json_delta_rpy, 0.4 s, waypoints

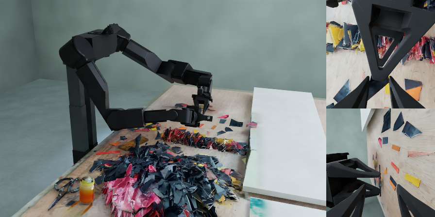R 537 29 110, 13 93 -33, 1 -34 -94, 50. L 537 58 114, 3 -60 -80, -100 -6 1, 30. Camera 980 -1734 812, -32 88 -34, 94 34 0

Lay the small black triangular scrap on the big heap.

{"right": {"position": {"x": 3.1, "y": 6.5, "z": 3.3}, "rotation": {"roll": 0.1, "pitch": -0.3, "yaw": 0.5}}, "left": {"position": {"x": 3.6, "y": -4.5, "z": 2.4}, "rotation": {"roll": 0.0, "pitch": -0.3, "yaw": -0.5}, "grip": 0.00}}
